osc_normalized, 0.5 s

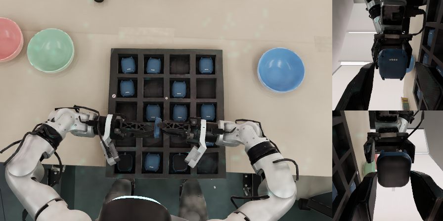R 254 -19 134, 4 100 -1, 0 1 100, 37. L 245 12 131, -3 -100 -1, 1 1 -100, 48. Camera 102 -36 987, 22 1 -97, 6 -100 0

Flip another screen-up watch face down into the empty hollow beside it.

[0.000, 0.000, 0.000, 0.000, 0.000, 0.000, 0.39, -0.003, -0.037, -0.003, 0.000, 0.000, 0.000, -0.19]
